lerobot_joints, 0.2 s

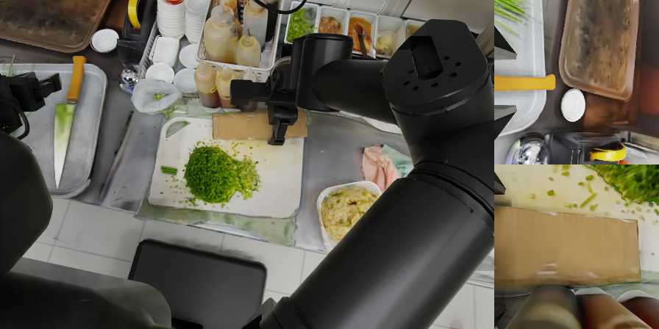R joints 83 -146 -40 -87 -43 13 37, 452 -190 18, -5 20 -98, 97 24 0, 100. L joints 10 7 16 -146 24 87 16, 409 323 135, 74 15 -65, 16 -99 -4, 47. Camera 111 -201 753, 29 6 -95, 20 -98 0
{"right_j1.pos": 82.9, "right_j2.pos": -146.4, "right_j3.pos": -40.5, "right_j4.pos": -86.9, "right_j5.pos": -43.2, "right_j6.pos": 13.2, "right_j7.pos": 37.0, "right_grip.pos": 94, "left_j1.pos": 9.8, "left_j2.pos": 6.5, "left_j3.pos": 16.4, "left_j4.pos": -146.0, "left_j5.pos": 24.3, "left_j6.pos": 87.0, "left_j7.pos": 16.0, "left_grip.pos": 45}

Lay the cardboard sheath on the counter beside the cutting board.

{"right_j1.pos": 82.9, "right_j2.pos": -146.4, "right_j3.pos": -40.5, "right_j4.pos": -86.9, "right_j5.pos": -43.1, "right_j6.pos": 13.2, "right_j7.pos": 37.0, "right_grip.pos": 94, "left_j1.pos": 14.7, "left_j2.pos": 4.6, "left_j3.pos": 20.3, "left_j4.pos": -153.1, "left_j5.pos": 26.3, "left_j6.pos": 86.8, "left_j7.pos": 13.9, "left_grip.pos": 45}
